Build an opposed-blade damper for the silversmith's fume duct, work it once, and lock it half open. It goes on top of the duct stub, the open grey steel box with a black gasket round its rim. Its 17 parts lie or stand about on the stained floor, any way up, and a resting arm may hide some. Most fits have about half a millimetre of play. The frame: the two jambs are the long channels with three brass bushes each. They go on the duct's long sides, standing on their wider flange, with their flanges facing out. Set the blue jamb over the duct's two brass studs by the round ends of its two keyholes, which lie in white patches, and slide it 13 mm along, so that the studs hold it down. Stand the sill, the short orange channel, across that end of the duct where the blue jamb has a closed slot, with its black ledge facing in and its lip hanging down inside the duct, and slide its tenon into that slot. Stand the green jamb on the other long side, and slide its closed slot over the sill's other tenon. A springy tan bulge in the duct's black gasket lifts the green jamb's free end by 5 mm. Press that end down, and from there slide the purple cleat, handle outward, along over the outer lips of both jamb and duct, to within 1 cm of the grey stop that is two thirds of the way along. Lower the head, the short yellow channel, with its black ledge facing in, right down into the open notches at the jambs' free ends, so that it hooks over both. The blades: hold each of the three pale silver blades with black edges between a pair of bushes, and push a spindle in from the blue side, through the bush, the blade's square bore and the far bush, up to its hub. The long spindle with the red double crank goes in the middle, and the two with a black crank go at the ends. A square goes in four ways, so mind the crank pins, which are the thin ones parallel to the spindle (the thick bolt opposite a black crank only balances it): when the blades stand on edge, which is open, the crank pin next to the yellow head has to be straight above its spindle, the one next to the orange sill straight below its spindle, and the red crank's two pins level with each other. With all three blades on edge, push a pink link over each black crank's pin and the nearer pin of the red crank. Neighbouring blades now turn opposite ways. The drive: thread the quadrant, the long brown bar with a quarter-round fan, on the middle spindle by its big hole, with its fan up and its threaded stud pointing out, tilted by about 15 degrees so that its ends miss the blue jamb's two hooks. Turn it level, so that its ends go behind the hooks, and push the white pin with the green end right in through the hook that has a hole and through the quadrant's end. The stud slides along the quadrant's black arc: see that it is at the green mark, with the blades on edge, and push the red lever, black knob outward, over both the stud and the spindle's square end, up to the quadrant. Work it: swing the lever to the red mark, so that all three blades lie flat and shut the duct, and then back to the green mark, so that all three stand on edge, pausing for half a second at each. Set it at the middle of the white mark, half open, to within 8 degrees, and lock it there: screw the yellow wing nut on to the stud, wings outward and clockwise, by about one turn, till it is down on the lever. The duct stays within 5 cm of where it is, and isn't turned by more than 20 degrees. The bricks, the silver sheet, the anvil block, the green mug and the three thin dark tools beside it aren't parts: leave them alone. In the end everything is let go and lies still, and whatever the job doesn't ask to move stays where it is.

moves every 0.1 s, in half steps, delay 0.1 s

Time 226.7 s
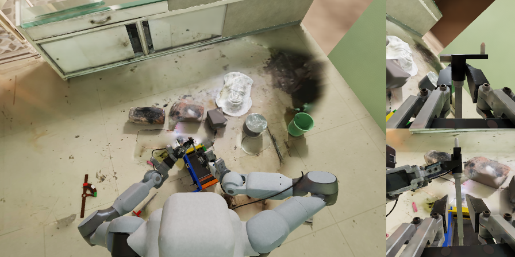C565 R516785349452555569584506554025e636710283 L510783363571489570541427446019e401759246

R488522527
R492518525
R491514519
R493510515
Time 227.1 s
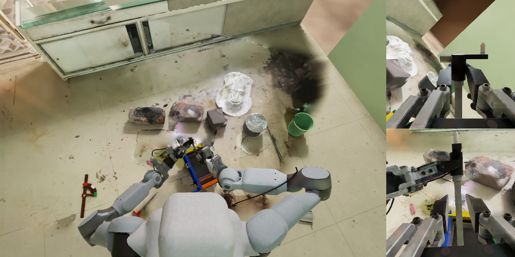C565 R513789353451555568584507554025e633712287 L510783363571489570541427446019e401759246

R495508512
R493508513
R493508513
R493508513
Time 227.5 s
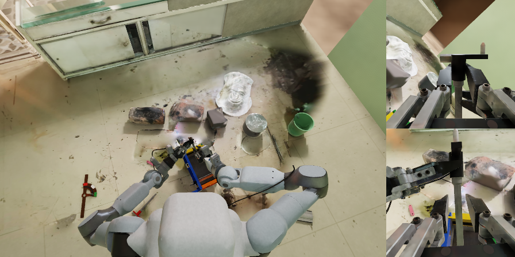C565 R512791355452555568584507554025e632713289 L510783363571489570541427446019e401759246

R495506510
R498504506
hold
hold
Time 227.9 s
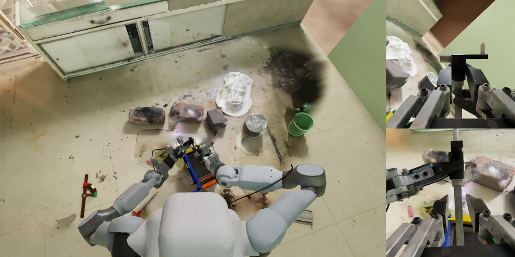C565 R511791356452555568584507554025e631714290 L510783363571488570541427446019e401759246

hold
R500500500500500500474
R500500500500500500474
R500500500500500500484
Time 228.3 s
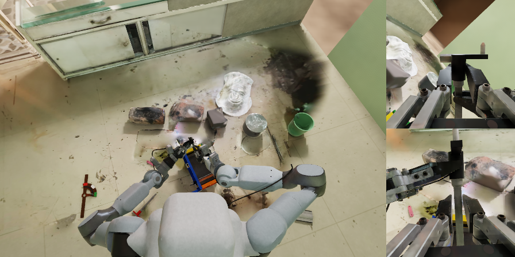C565 R511791356452555568584507554010e631714290 L510783363571488570541427446019e401759246

R500500500500500500490
R500500500500498500490
R500500500500498500490
hold
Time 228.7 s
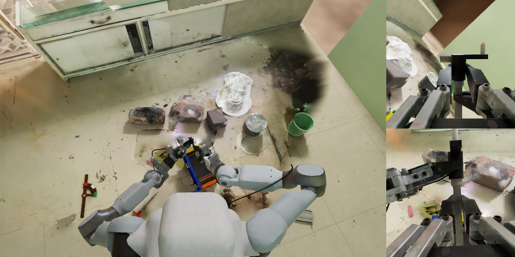C565 R511791356451555568584507554010e631714290 L510783363571488570541427446019e401759246

hold
hold
hold
L500500500500500500516
L500500500500500500516
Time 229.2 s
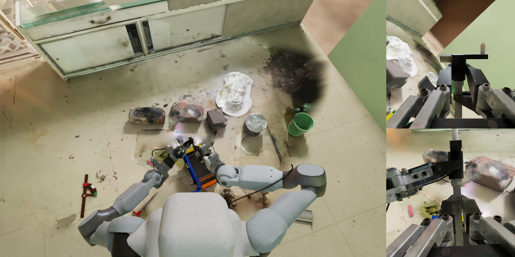C565 R511791356451555568583507555010e631714290 L510782363571488570541427446021e401759246

L500502500500500500513
hold
L492504495
L485506487
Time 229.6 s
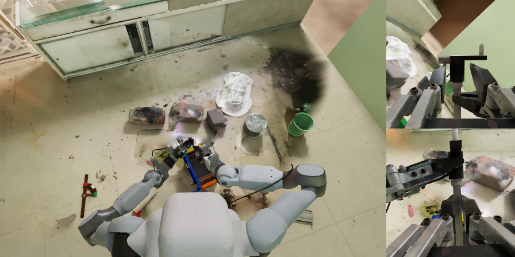C565 R511792356451555568583507555010e631714290 L510782363571488570541427446033e400758245

L474508474
L470508470
L470508470
L476506476
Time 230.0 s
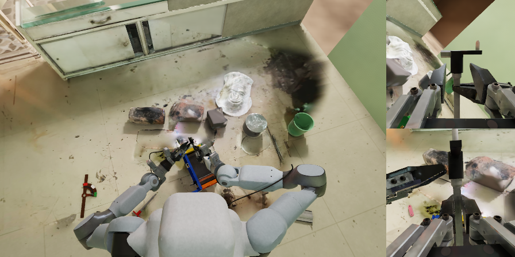C565 R511792356451555568583507555010e631714290 L505783358571488570541427446033e397756242

L480506479
L485504485
L487504487
L487504487
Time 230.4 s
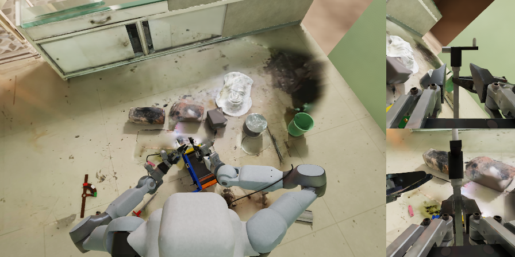C565 R511792356451555568583507555010e631714290 L502783355571488570541427446033e395753240

L487504487
L487504489
L491504491
L494504494
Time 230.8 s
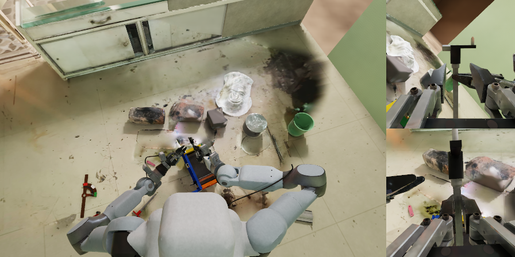C565 R511792356451555568583507555010e631714290 L500784353571488570541427446033e394752239

L498502496
hold
hold
L496504500
L496504500
L498502500
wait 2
L495504490509510511500
L491506483518518523500
R500486474499490490490 L483510483522520526500
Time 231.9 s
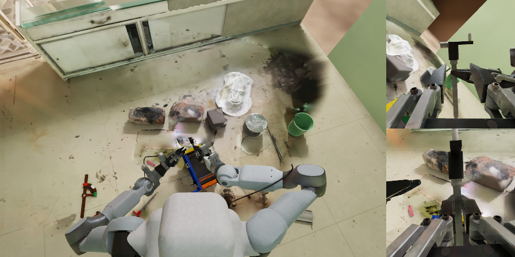C565 R511792356451555568583507555010e632712289 L499785350576490564543434439033e391749240

R502472448496478478490 L486508481520522527500
R497462434494472474490 L487510483520522529500
R495462434494470474490 L487506483522520526500
R497470438494470474490 L486508481520520527500
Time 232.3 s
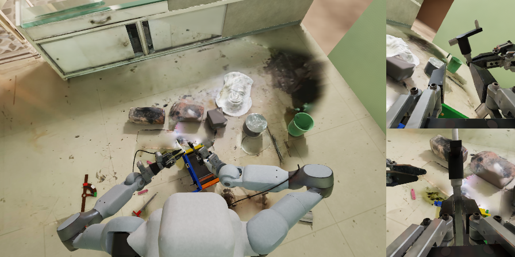C565 R512786345451566557573495568010e634706288 L496786346586496551543453423033e386743244

R500474444494470474490 L486510481520522527500
R498482452494470474490 L487506483522522526500
R499486458494470474490 L487508483522520526500
R499494464494470474490e475436540 L486506481520520527500
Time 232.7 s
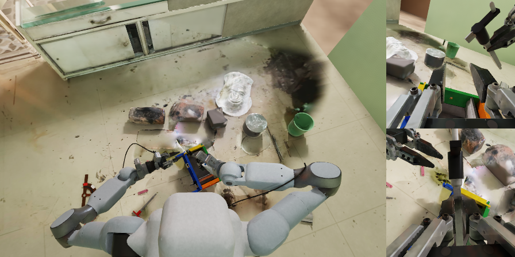C565 R513783335454577544555486582010e634696291 L493789342593507537538473411033e382737247

R500500470494470474490e466426549 L488504481520522527500
R505512482494470470490 L490504481522522526500
R505520490494472470490 L490504481522522526500
R504530504494472472490 L490502481520522525500
